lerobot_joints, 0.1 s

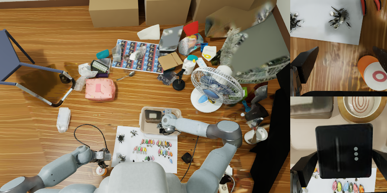R joints 4 50 -80 90 135 -15 50, 434 -187 124, 14 -1 -99, -9 -100 0, 82. L joints 50 -20 34 -109 -2 21 35, 236 220 126, 3 -33 -94, -100 2 -4, 84. Camera 41 -17 1574, 41 -2 -91, -6 -100 0
{"right_j1.pos": 4.1, "right_j2.pos": 49.6, "right_j3.pos": -80.2, "right_j4.pos": 90.0, "right_j5.pos": 135.3, "right_j6.pos": -15.4, "right_j7.pos": 50.2, "right_grip.pos": 81, "left_j1.pos": 49.7, "left_j2.pos": -19.9, "left_j3.pos": 33.7, "left_j4.pos": -108.8, "left_j5.pos": -2.4, "left_j6.pos": 21.3, "left_j7.pos": 35.3, "left_grip.pos": 83}

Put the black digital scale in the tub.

{"right_j1.pos": 2.8, "right_j2.pos": 54.6, "right_j3.pos": -77.3, "right_j4.pos": 86.5, "right_j5.pos": 137.5, "right_j6.pos": -14.7, "right_j7.pos": 53.8, "right_grip.pos": 41, "left_j1.pos": 55.1, "left_j2.pos": -12.1, "left_j3.pos": 34.4, "left_j4.pos": -110.6, "left_j5.pos": -5.0, "left_j6.pos": 16.8, "left_j7.pos": 30.0, "left_grip.pos": 83}
